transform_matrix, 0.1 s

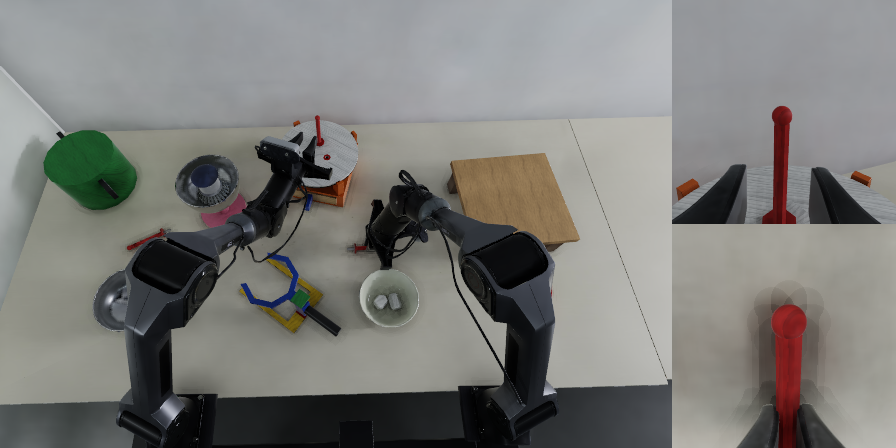R 352 -87 18, -1 25 -97, -100 -5 0, 8. L 539 55 179, 93 -37 -9, -37 -93 0, 26. Camera -1 -2 857, 44 0 -90, -2 -100 -1
right matrix: 0.052 -0.999 -0.010 0.352 -0.967 -0.053 0.248 -0.087 -0.249 -0.003 -0.969 0.018; gripper: 0.008
left matrix: 0.081 -0.367 0.927 0.539 -0.035 -0.930 -0.365 0.055 0.996 -0.003 -0.088 0.179; gripper: 0.026

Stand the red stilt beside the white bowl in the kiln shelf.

right matrix: 0.054 -0.998 -0.020 0.351 -0.967 -0.057 0.248 -0.087 -0.248 0.006 -0.969 0.020; gripper: 0.000
left matrix: 0.081 -0.368 0.926 0.539 -0.036 -0.930 -0.366 0.055 0.996 -0.004 -0.088 0.179; gripper: 0.027
